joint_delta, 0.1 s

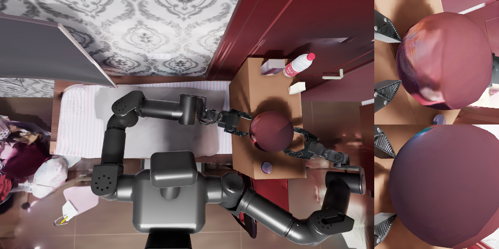R joints 123 -54 -92 -92 -55 -40 70, 215 -538 517, 36 55 -75, 92 -35 17, 85. L joints -76 2 -81 -101 59 38 -11, 267 -358 517, -14 -87 -47, -96 22 -14, 63. Camera 148 -11 1607, 11 -5 -99, 3 -100 5

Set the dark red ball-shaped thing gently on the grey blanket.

R502505494488501506497499 L496482506511504506502499
